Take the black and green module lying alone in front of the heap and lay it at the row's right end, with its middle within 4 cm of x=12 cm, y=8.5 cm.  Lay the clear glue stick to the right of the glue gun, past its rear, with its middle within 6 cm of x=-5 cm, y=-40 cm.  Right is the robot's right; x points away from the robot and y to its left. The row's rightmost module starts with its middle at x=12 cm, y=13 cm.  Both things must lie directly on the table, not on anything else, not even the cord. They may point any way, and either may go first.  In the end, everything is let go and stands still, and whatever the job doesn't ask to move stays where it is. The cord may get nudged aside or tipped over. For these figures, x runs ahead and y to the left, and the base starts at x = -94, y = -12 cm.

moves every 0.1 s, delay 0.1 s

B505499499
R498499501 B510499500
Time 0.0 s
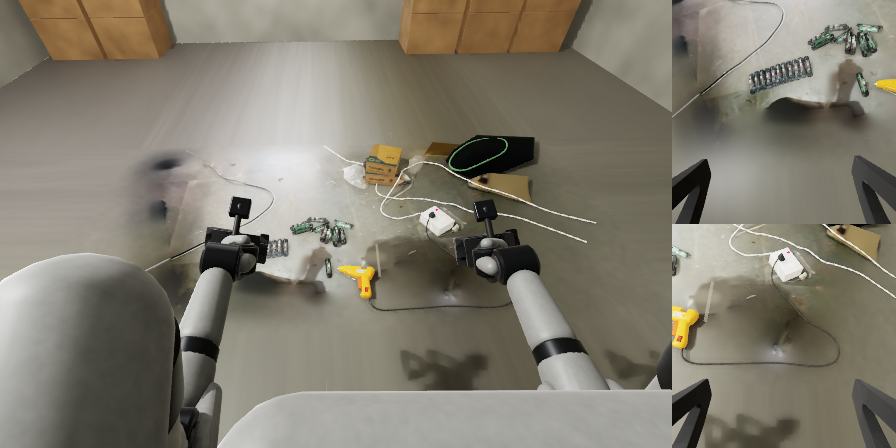C546 R588657383517565575597476498089e573604266 L441654385488564576598521498089e451604267

R498499501 B515499500
B518499500
B520499501
B520498501
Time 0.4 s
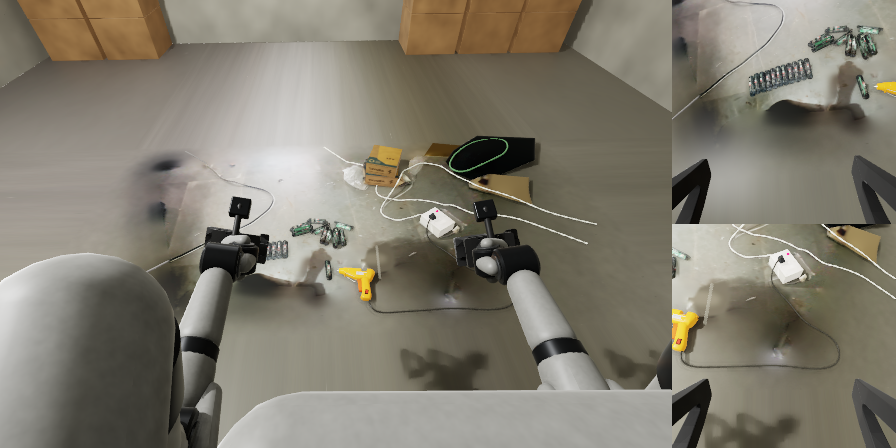C546 R588657383517565575597476498089e573604265 L441654385488564576598521498089e451604267

B520498501
B520498501
B519498501
B519498501
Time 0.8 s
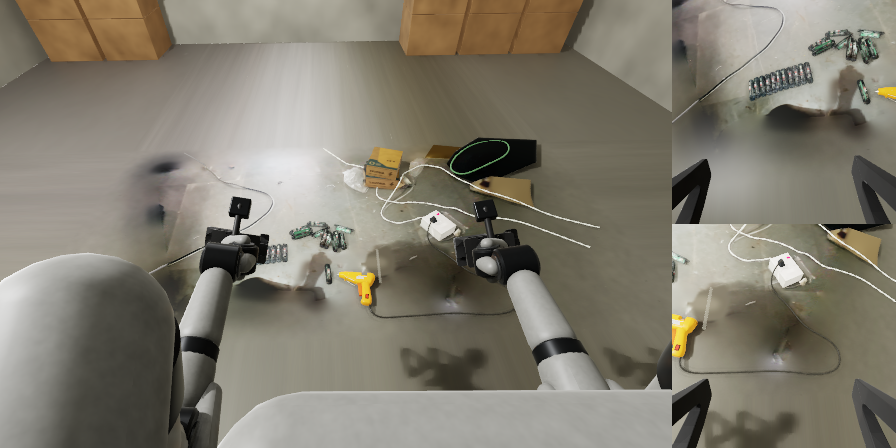C546 R588657383517565575597476498089e573604265 L441654385488564576598521498089e451604267

B519498501
B520498501
B520498500
B520498501
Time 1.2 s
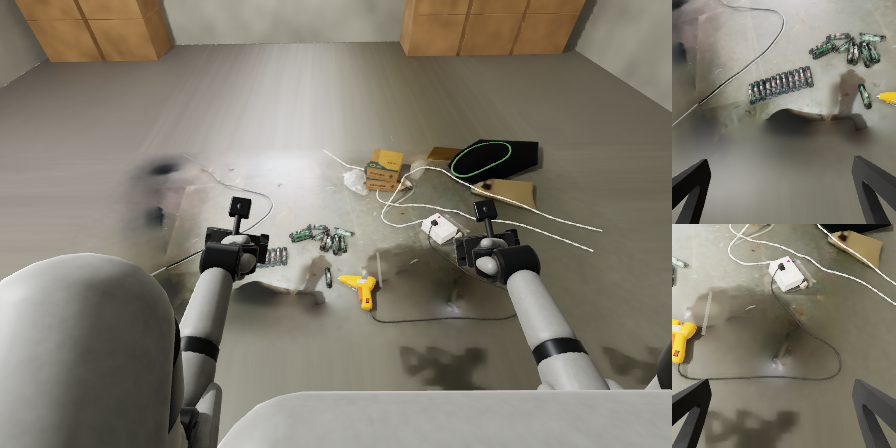C546 R588657383517565575597476498089e573604265 L441654385488564576598521498089e451604267

B520498501
B519498501
B519498501
B519498501
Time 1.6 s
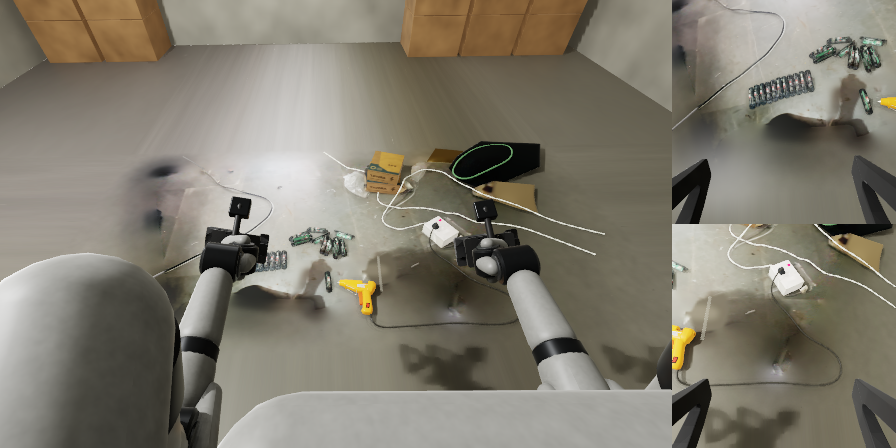C546 R588657383517565575597476498089e573604265 L441654385488564576598521498089e451604267

B519498501
B520498501
B520498501
B520498501
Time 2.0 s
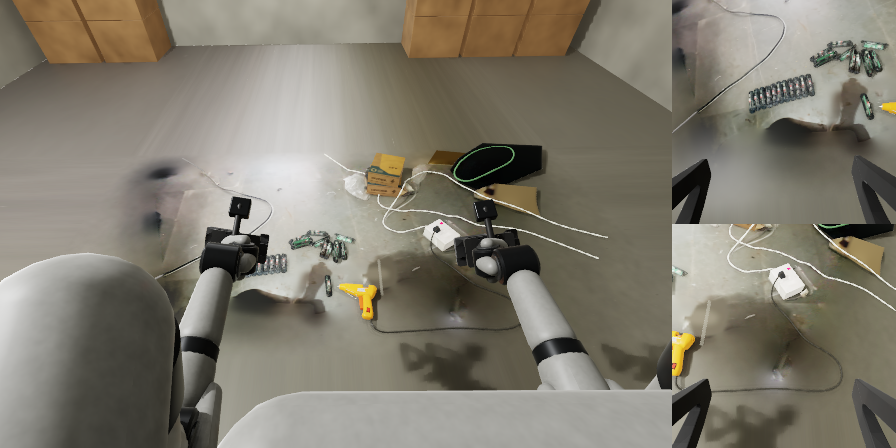C546 R588657383517565575597476498089e573604265 L441654385488564576598521498089e451604267

B520498501
B519498501
B519498501
B519498501
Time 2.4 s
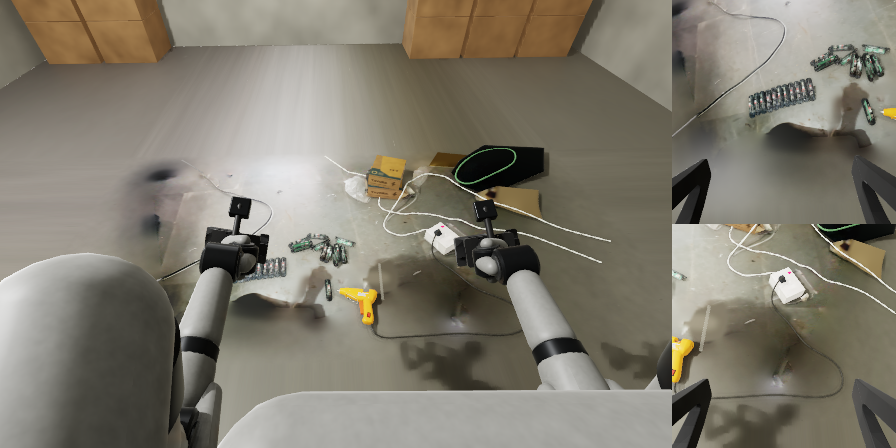C546 R588657383517565575597476498089e573604265 L441654385488564576598521498089e451604267

B520498501
B520498501
B520498501
B520498501
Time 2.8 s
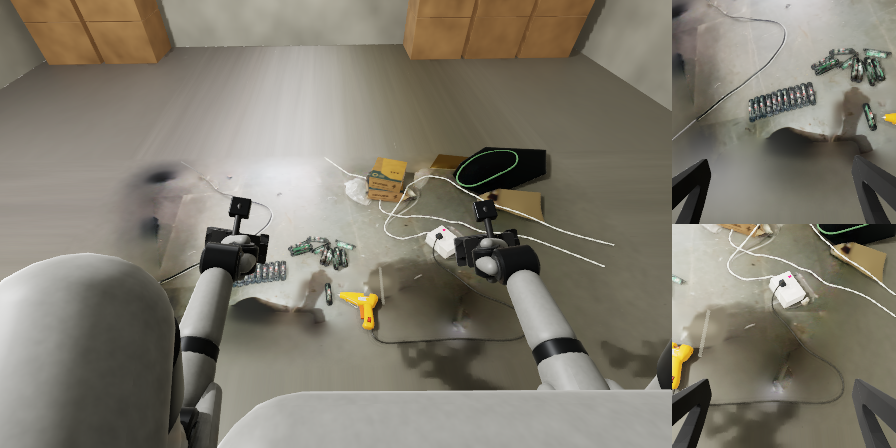C546 R588657383517565575597476498089e573604265 L441654385488564576598521498089e451604267

B519498501
B519498501
B519498501
B520498501
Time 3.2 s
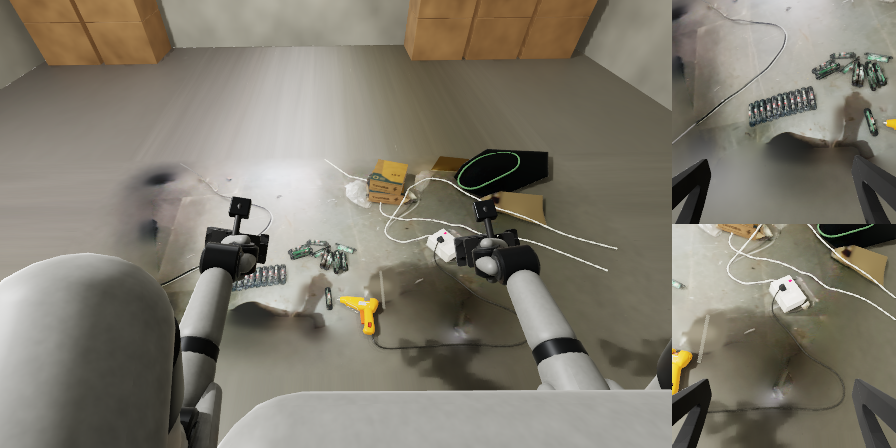C546 R588657383517565575597476498089e573604265 L441654385488564576598521498089e451604267

B520498501
B520498501
B520498501
B519498501
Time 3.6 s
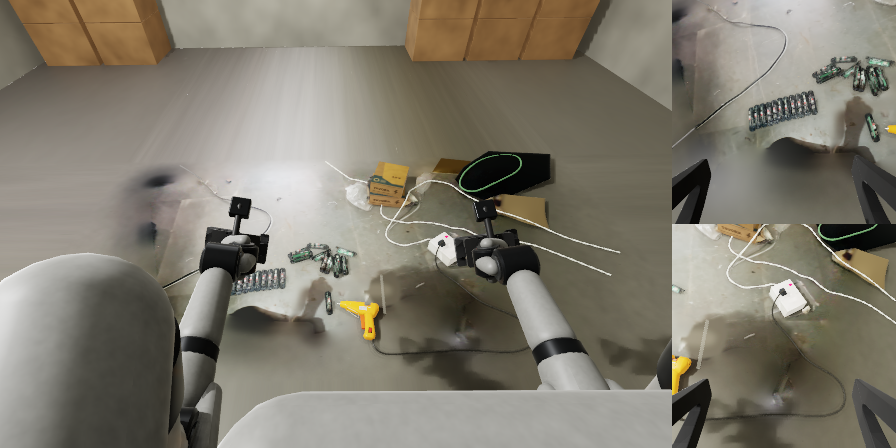C546 R588657383517565575597476498089e573604265 L441654385488564576598521498089e451604267

B519498501
B519498501
B520498501
B520498501
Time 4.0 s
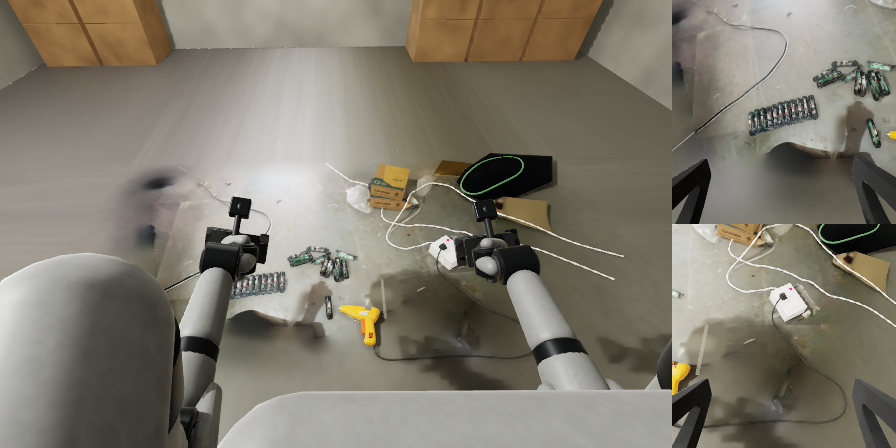C546 R588657383517565575597476498089e573604265 L441654385488564576598521498089e451604267

B520498501
B520498501
B519498501
B519498501
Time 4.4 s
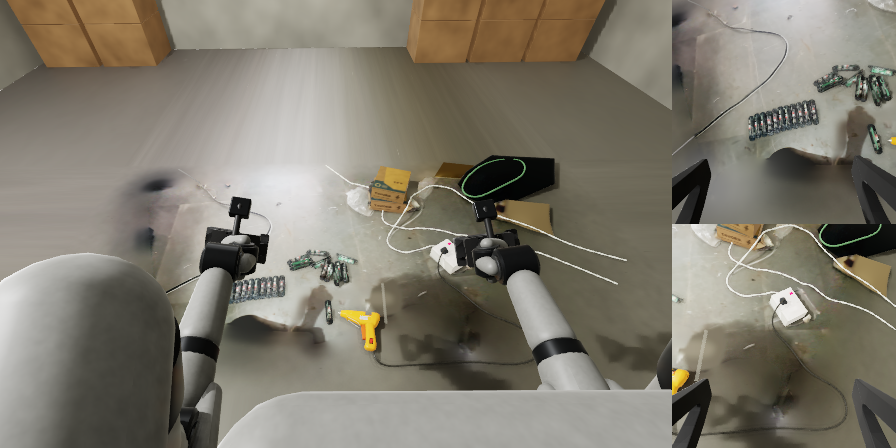C546 R588657383517565575597476498089e573604265 L441654385488564576598521498089e451604267

B519498501
B519498501
B520498501
B520498501
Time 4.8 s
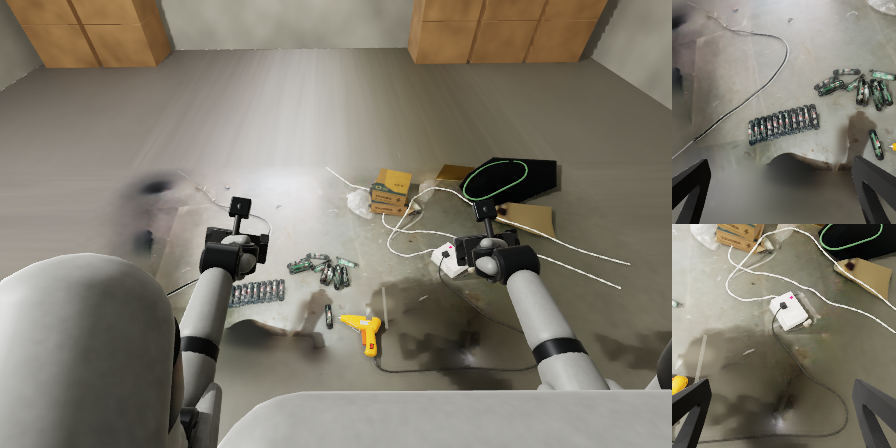C546 R588657383517565575597476498089e573604265 L441654385488564576598521498089e451604267

B520498501
B520498501
B519498501
B519498501
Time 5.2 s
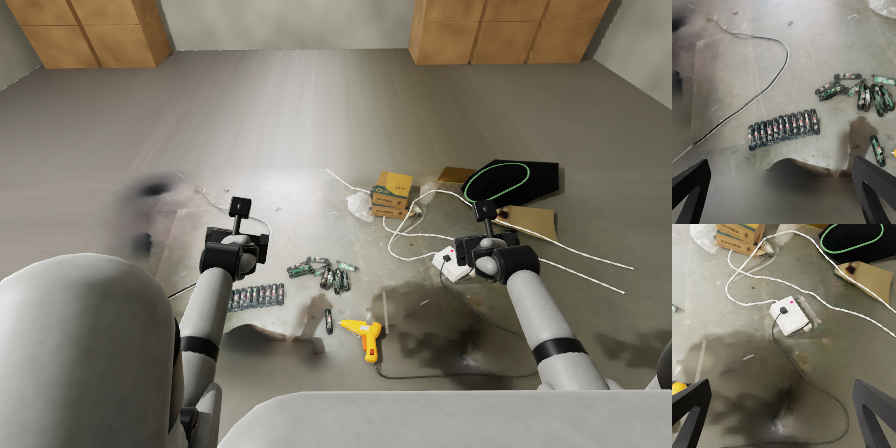C546 R588657383517565575597476498089e573604265 L441654385488564576598521498089e451604267

B519498501
B520498501
B520498501
B520498501
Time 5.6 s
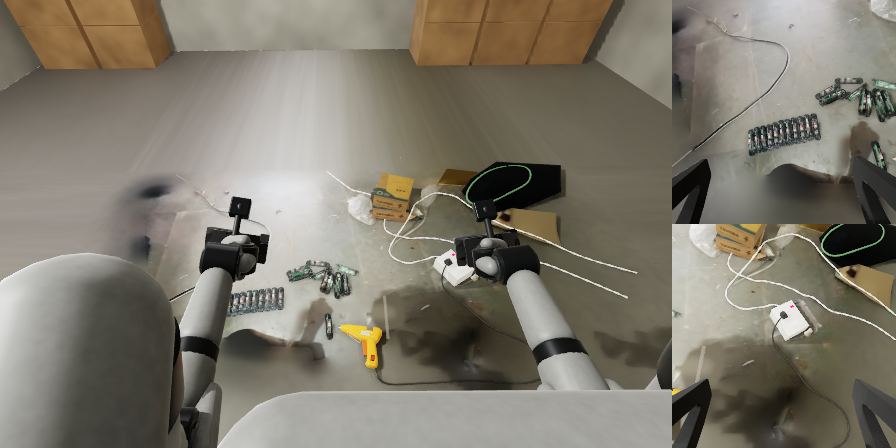C546 R588657383517565575597476498089e573604265 L441654385488564576598521498089e451604267

B520498501
B519498501
B519498501
B519498501
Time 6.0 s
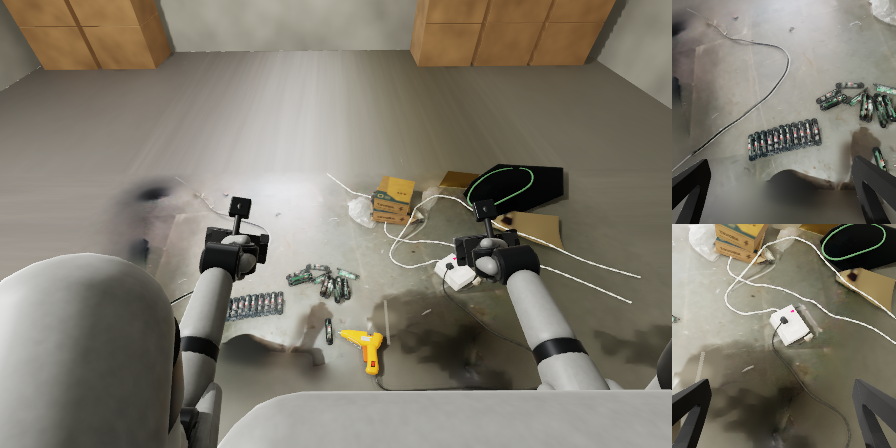C546 R588657383517565575597476498089e573604265 L441654385488564576598521498089e451604267

B519498501
B520498500
B520498501
B520498501
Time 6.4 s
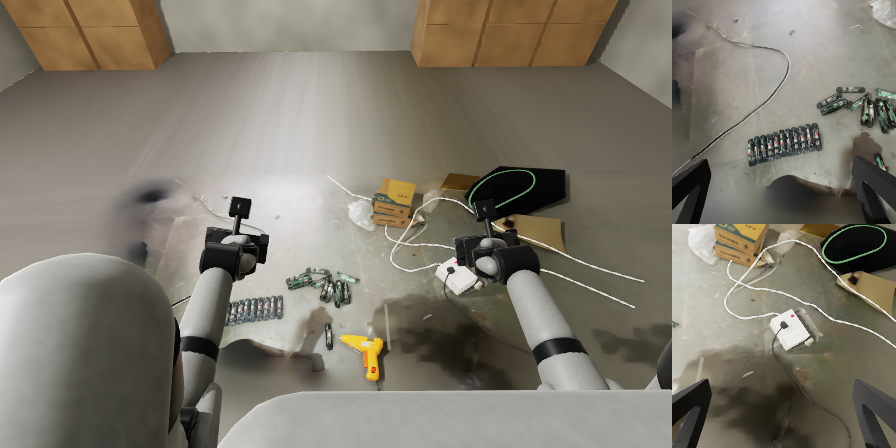C546 R588657383517565575597476498089e573604265 L441654385488564576598521498089e451604267

B520498501
B519498501
B519498501
B519498501
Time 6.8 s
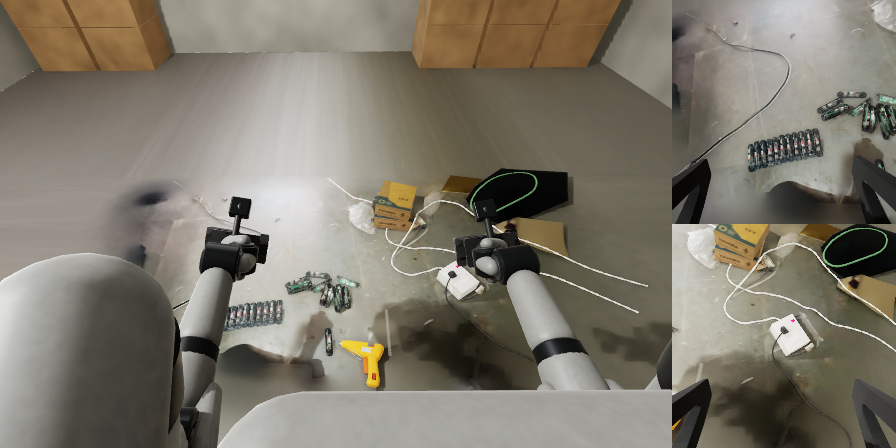C546 R588657383517565575597476498089e573604265 L441654385488564576598521498089e451604267

B519498501
B520498501
B520498501
B520498501
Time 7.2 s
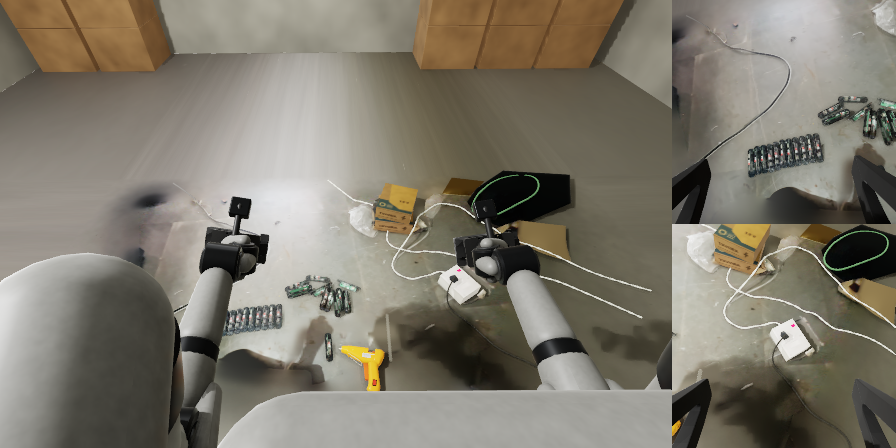C546 R588657383517565575597476498089e573604265 L441654385488564576598521498089e451604267

B520498501
B520498501
B519498501
B519498501
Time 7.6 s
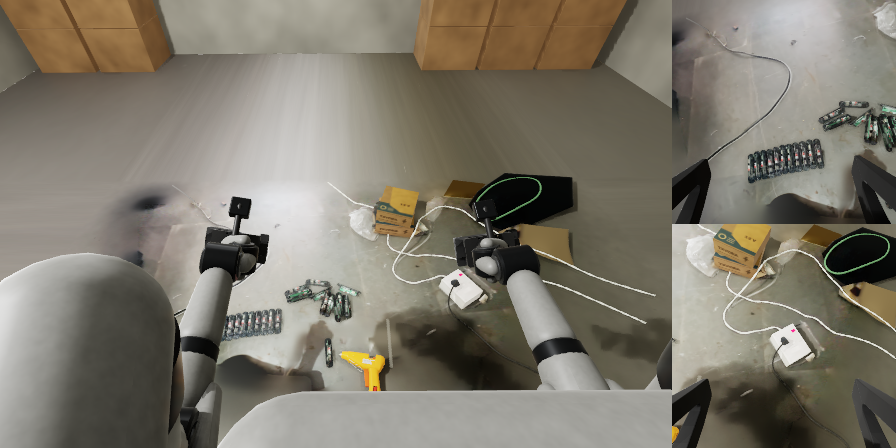C546 R588657383517565575597476498089e573604265 L441654385488564576598521498089e451604267

B519498501
B519498501
B520498501
B520498501
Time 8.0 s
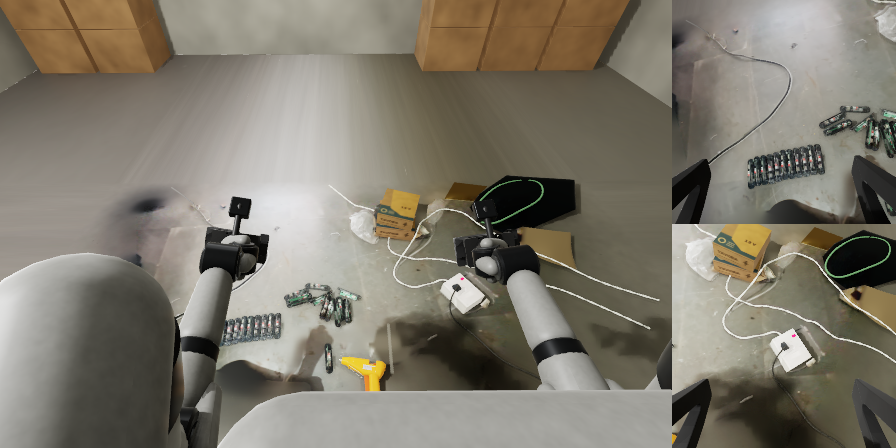C546 R588657383517565575597476498089e573604265 L441654385488564576598521498089e451604267

B520498501
B520498501
B520498501
B519498501
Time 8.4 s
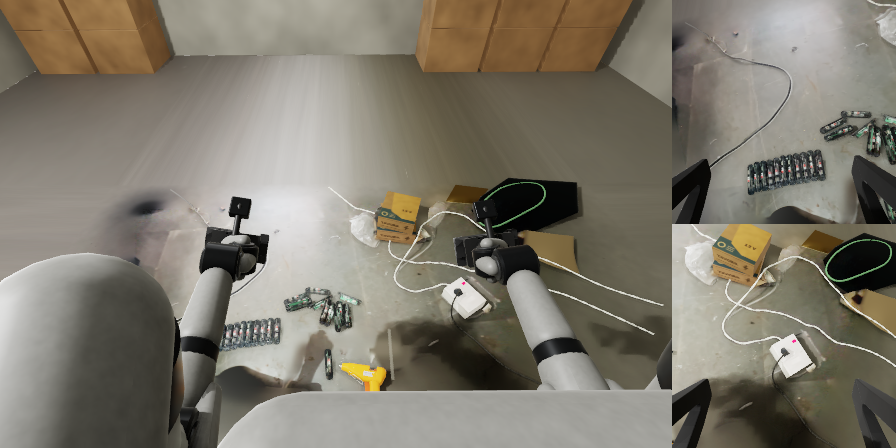C546 R588657383517565575597476498089e573604265 L441654385488564576598521498089e451604267

B519498501
B519498501
B519498501
B520498501
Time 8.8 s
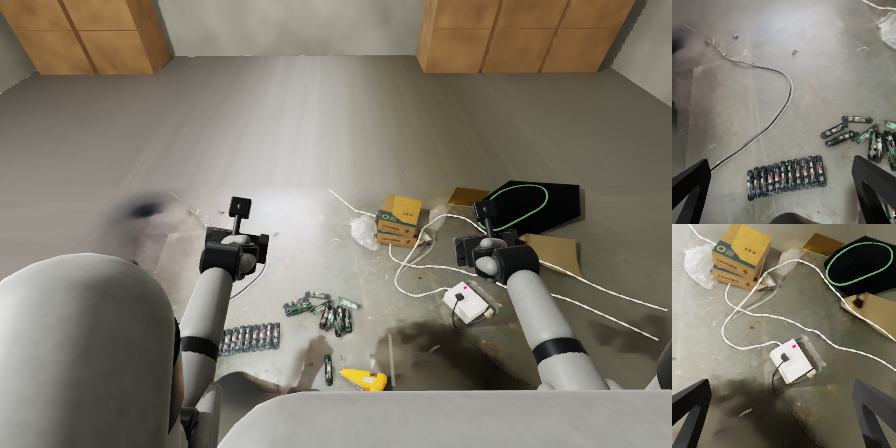C546 R588657383517565575597476498089e573604265 L441654385488564576598521498089e451604267

B520498501
B520498501
B520498501
B514498501
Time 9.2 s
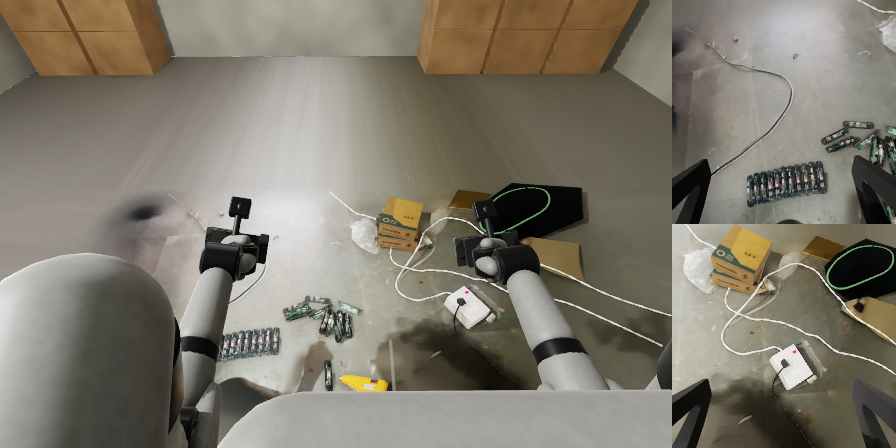C546 R588657383517565575597476498089e573604265 L441654385488564576598521498089e451604266

B509499500
hold
hold
hold
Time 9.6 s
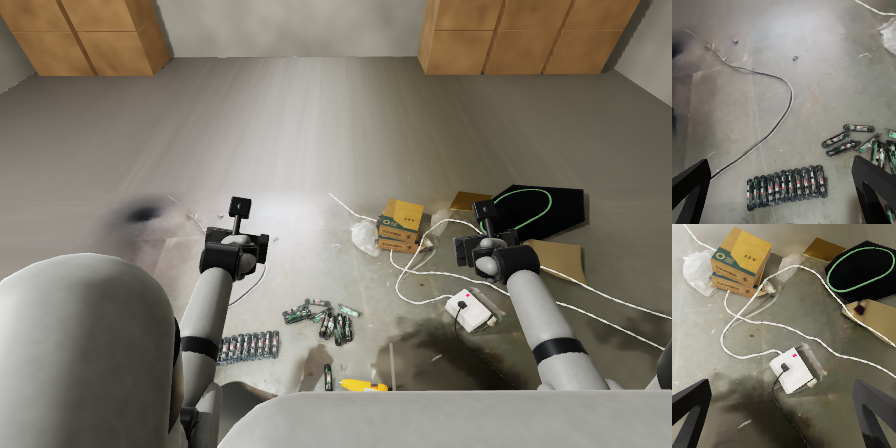C546 R588657383517565575597476498089e573605265 L441654385488564576598521498089e451605267

R501507500e500507500 L500507500e500507500
R501514500e500514500 L500514500e500514500
R501520500e500519500 L500519500e500520500
R501521500e500521500 L500521500e500521500
R500521500e500522500 L500522500e500522500
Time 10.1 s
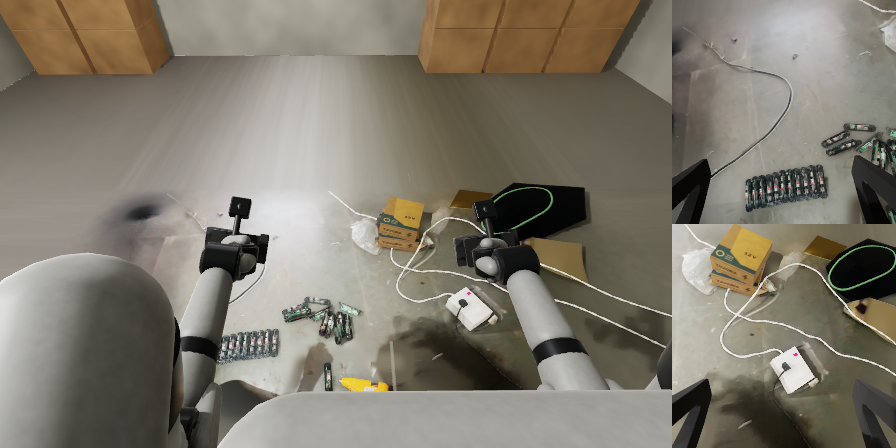C546 R588657383517565575597476498089e573604265 L441654385488564576598521498089e451604267

R501522500e500522500 L500522500e500522500
R501522500e500522500 L500522500e500522500
R501522500e500522500 L500522500e500522500
R500522500e500522500 L500522500e500522500
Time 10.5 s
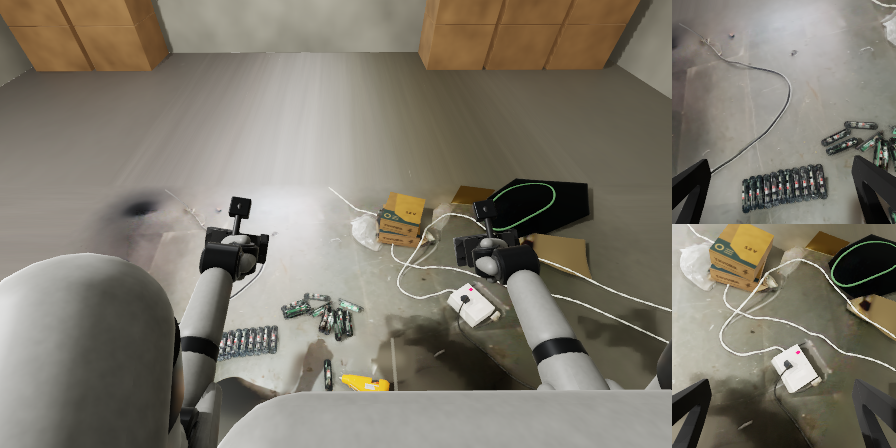C546 R588657383517565575597476498089e573604265 L441654385488564576598521498089e451604267

R501522500e500522500 L500522500e500522500
R501522500e500522500 L500522500e500522500
R501522500e500522500 L500522500e500522500
R501522500e500522500 L500523500e500522500
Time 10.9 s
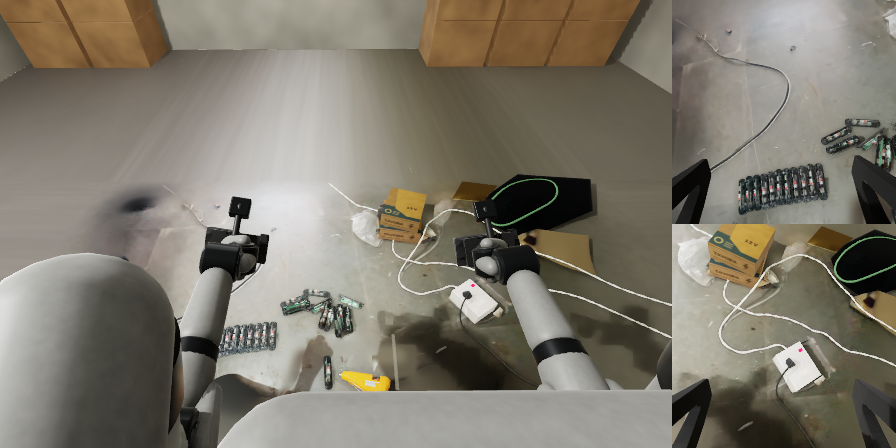C546 R588657383517565575597476498089e573604265 L441654385488564576598521498089e451604267

R501522500e500522500 L500523500e500522500
R500521501e500522500 L500522500e500522500
R500521501e500522500 L500522500e500523500
R500522500e500522500 L500522500e500522500
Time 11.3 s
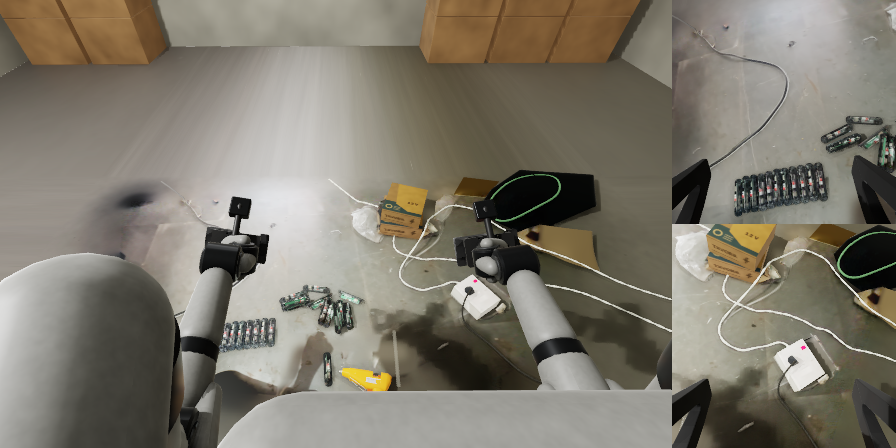C546 R588657383517565575597476498089e573604265 L441654385488564576598521498089e451604267

R500523500e500522500 L500523500e500522500
R500522500e500522500 L500522500e500522500
R500522500e500522500 L500523500e500522500
R500522500e500522500 L500522500e500522500
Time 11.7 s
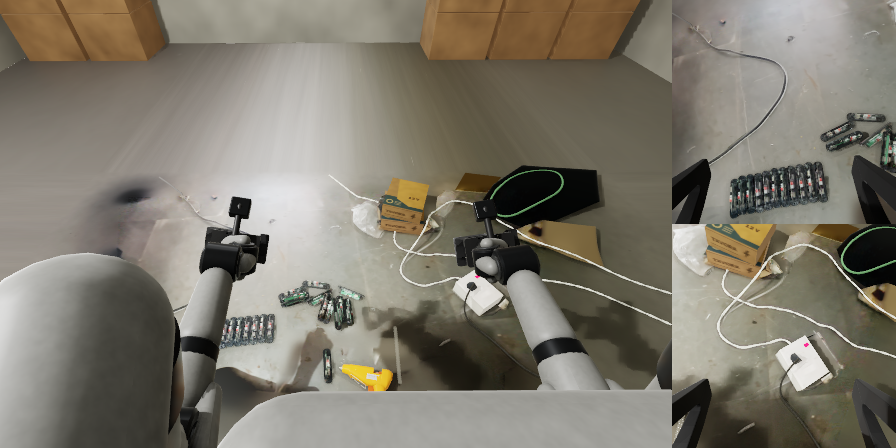C546 R588657383517564575597476498089e573604265 L441654385488564576598521498089e451604267

R500522500e500522500 L500523499e500522500
R501522500e500522500 L500523499e500522500
R500522500e500522500 L500522500e500522500
R500522500e500523500 L500521501e500522500
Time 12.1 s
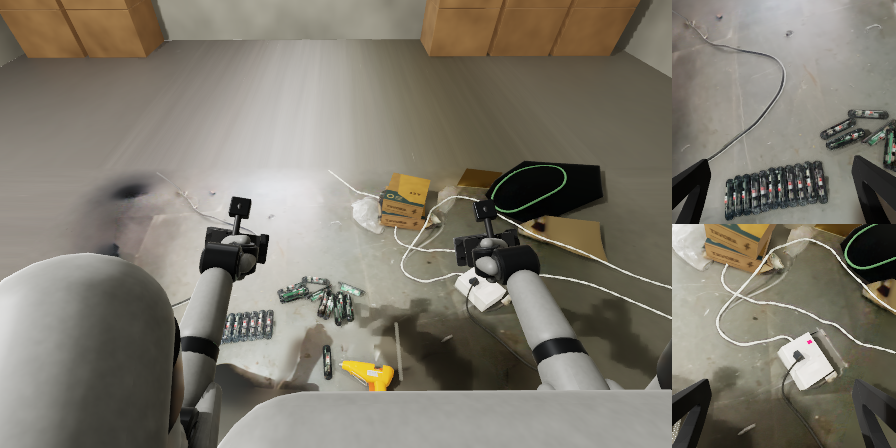C546 R588657383517564575597476498089e573604265 L441654385488564576598521498089e451604267

R501522500e500523500 L500522500e500523500
R501523500e500522500 L500522500e500522500
R500523499e500522500 L500523500e500522500
R500522500e500522500 L500522500e500522500
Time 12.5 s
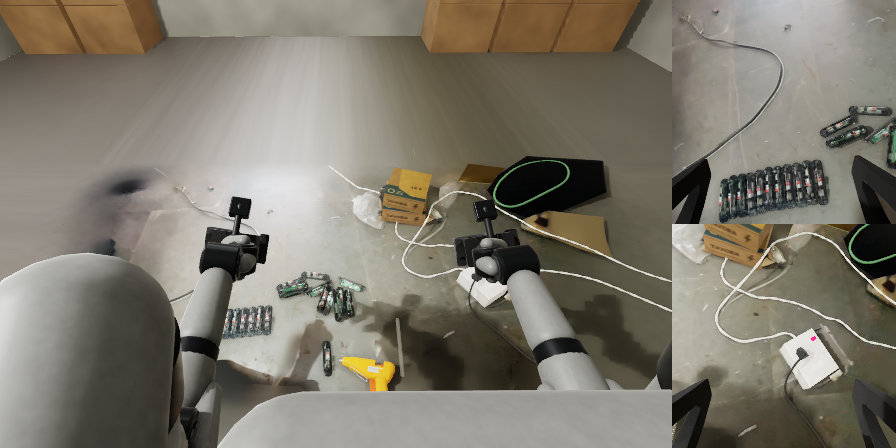C546 R588657383517564575597476498089e573604265 L441654385488564576598521498089e451604267

R500522500e500522500 L499522500e500522500
R500522500e500522500 L499522500e500522500
R501522500e500522500 L500522500e500522500
R501522499e500522500 L500522500e500522500
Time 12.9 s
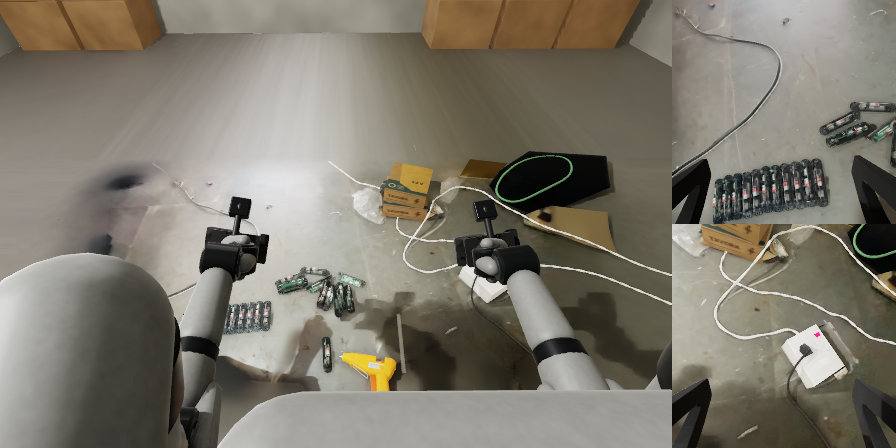C546 R588657383517564575597476498089e573604265 L441654385488564576598521498089e451604267

R500522500e500522500 L500522500e500522500
R500523500e500522500 L500523500e500522500
R500522500e500522500 L500523500e500522500
R500522500e500522500 L499523499e500522500
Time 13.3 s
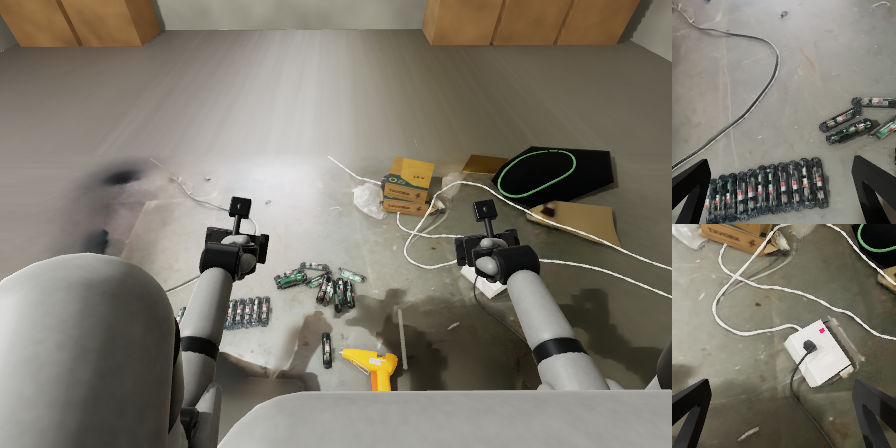C546 R588657383517564575597476498089e573604265 L441654385488564576598521498089e451604267

R501522500e500522500 L499523499e500522500
R501522500e500522500 L500522500e500522500
R500522500e500523500 L500522500e500522500
R500522500e500523500 L500522500e500522500
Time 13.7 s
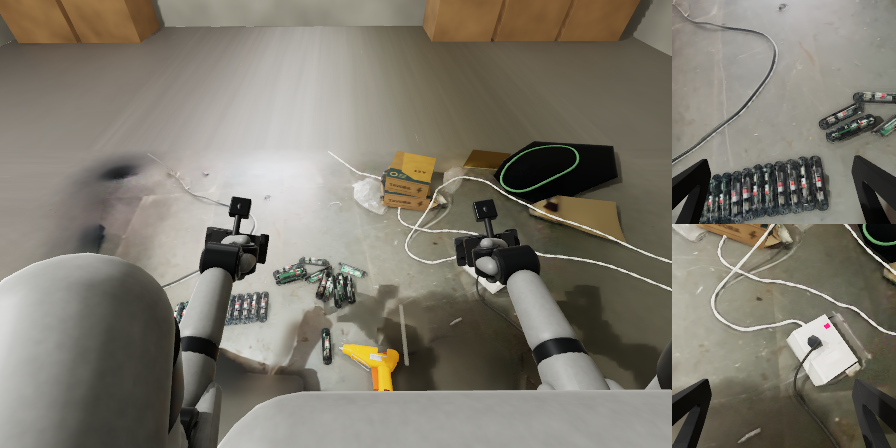C546 R588657383517564575597476498089e573604265 L441654385488564576598521498089e451604267

R500523500e500522500 L500522500e500522500
R500523500e500522500 L500522500e500522500
R500522500e500522500 L500522500e500522500
R500522500e500522500 L500522500e500522500
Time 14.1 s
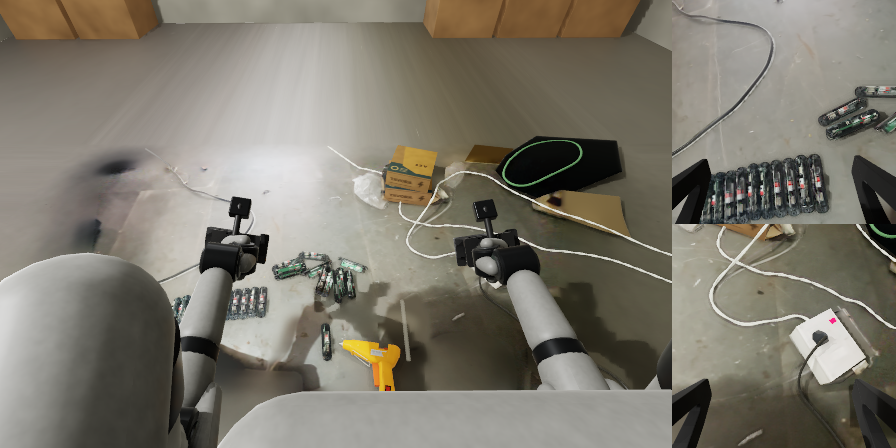C546 R588657383517564575597476498089e573604265 L441654385488564576598521498089e451604267

R500522500e500522500 L500522500e500522500
R500522500e500522500 L500523500e500522500
R500522500e500522500 L500523500e500522500
R500522500e500522500 L500522500e500522500
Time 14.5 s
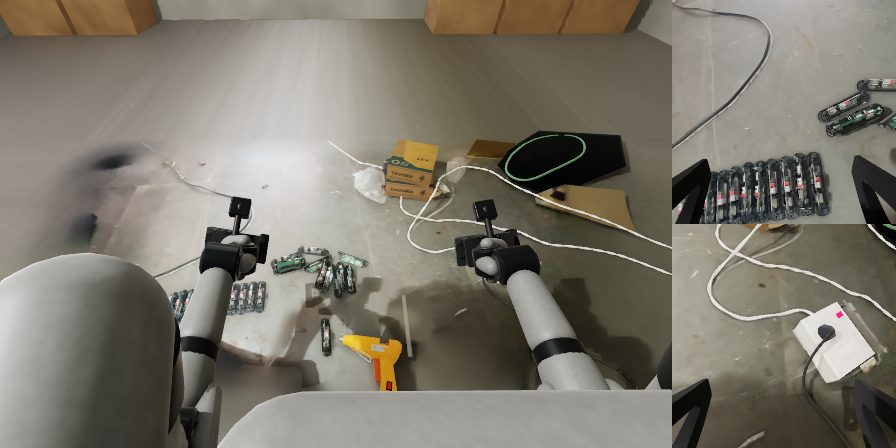C546 R588657383517564575597476498089e573604265 L441654385488564576598521498089e451604267

R500522500e500522500 L499522500e500522500
R500522500e500522500 L500522500e500522500
R500522500e500522500 L500523500e500522500
R500522500e500522500 L500522500e500522500
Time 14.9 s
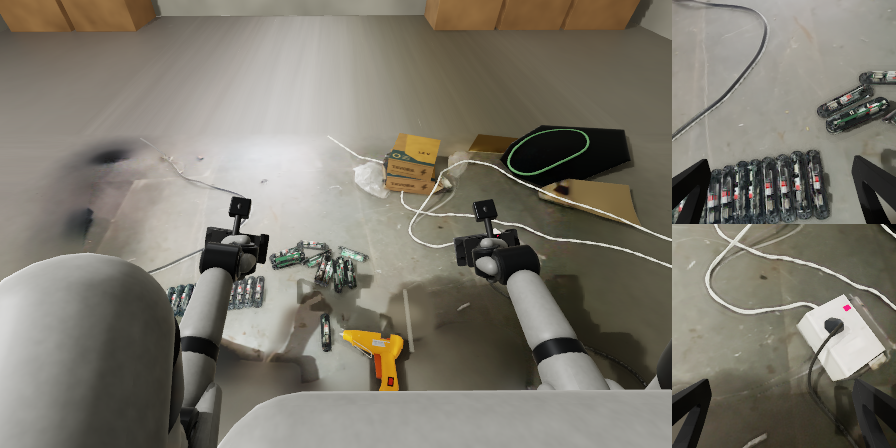C546 R588657383517564575597476498089e573604265 L441654385488564576598521498089e451604267

R500522500e500522500 L500523500e500522500
R500522500e500522500 L500522500e500522500
R500516500e500516500 L499517499e500517500
R500510500e500510500 L500511500e500511500
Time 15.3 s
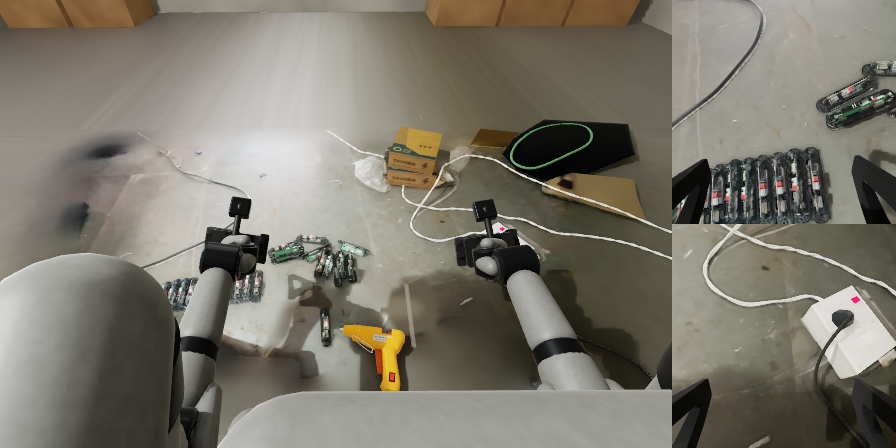C546 R588657383517564575597476498089e573604265 L441654385488564576598521498089e451603267

R500506500e500506500 L500506500e500506500
R500505500e500506500 L499504500e499506500
R500504500e501506500 L500503500e499506500
R501505500e501506500 L500505500e500506500
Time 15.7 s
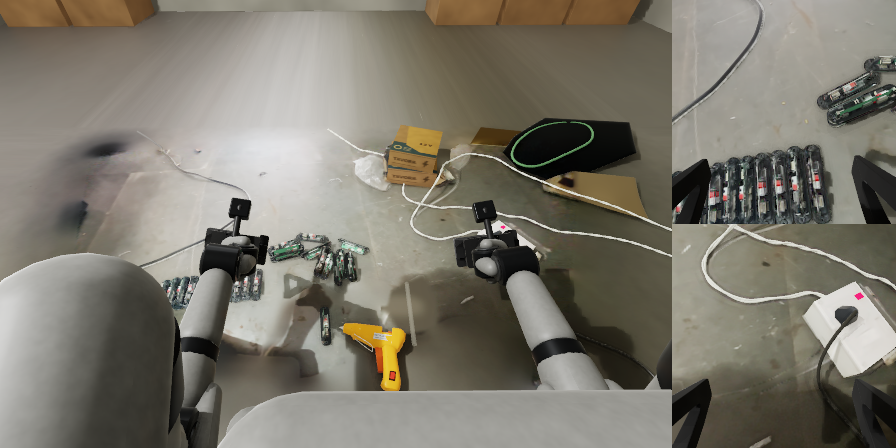C546 R588657383517565575597476498089e573604265 L441655385487564576598521498089e451603267

R500504500e500505500 L501504500e500505500
R500503500e500505500 L500503500e499505500
R500504500e501506500 L500504500e499506500
R500505500e501507500 L500505500e499507500
R501506500e500507500 L500506500e500506500
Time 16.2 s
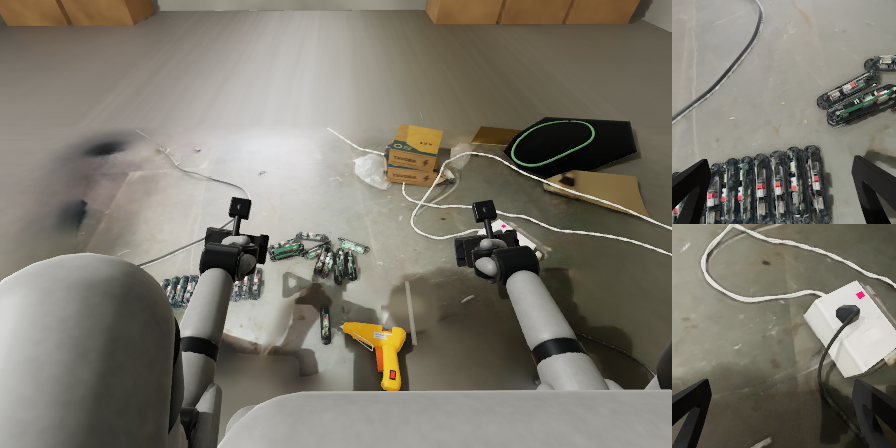C546 R588657383517564575597476498089e573604265 L441655385487564576598521498089e451603267

R500504500e500505500 L500504500e500505500
R500504500e501505500 L500504500e499505500
R500504500e501506500 L500504500e499506500
R500504500e501507500 L500504500e499507500
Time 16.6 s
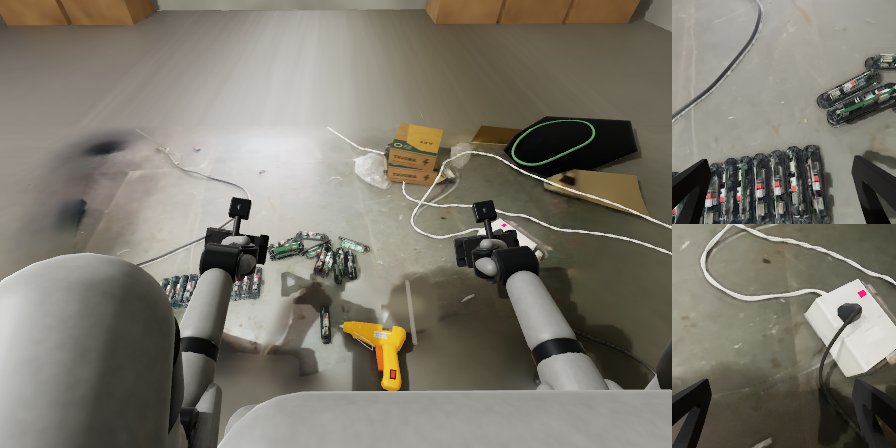C546 R588657383517564575597476498089e573604265 L441655385487564576598521498089e451604267

R501504500e500506500 L500504500e500505500
R500502500e500503500 L500502500e500503500
Re501502500 Le500502500
Re501502500 Le500502500
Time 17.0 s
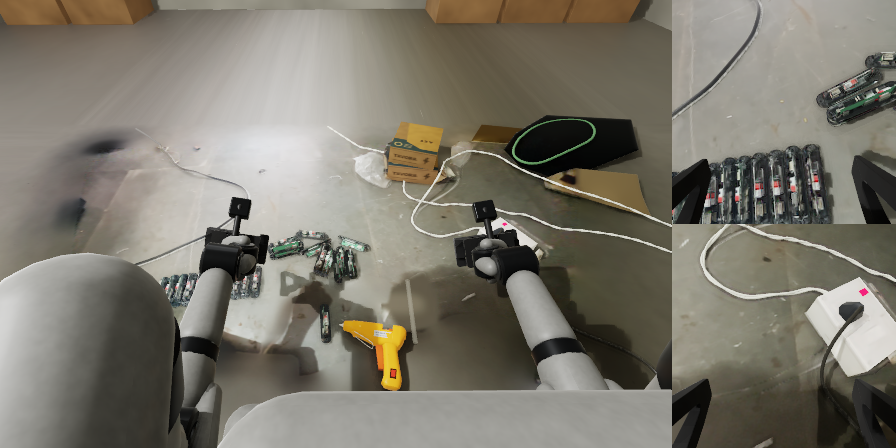C546 R588657383517565575597476498089e572604265 L441655385487564576598521498089e451604267

Re500502500 Le500502500
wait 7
R497502498499500501495 L504503497500500500495
R495504495499500501495 L507505495499500499495
R489506491497501502492 L516511487497500498491
R483512485495501503495 L524516481496500497494
R475513481494501504492 L533520476496500497491
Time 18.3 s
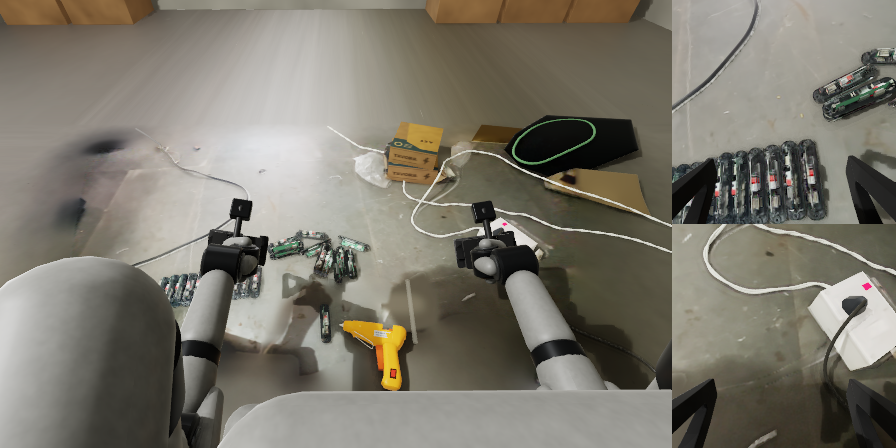C546 R585658380516567572597478499081e571605264 L443655383488566575598520498080e453605265

R474514478494502505495e481511487 L538523472495500496495e522514479
R471515476493502506492e477512487 L541524468495499495492e527515477
R469517474492502506495 L545524466494500494494
R468516473492502506492 L548524465494500494491
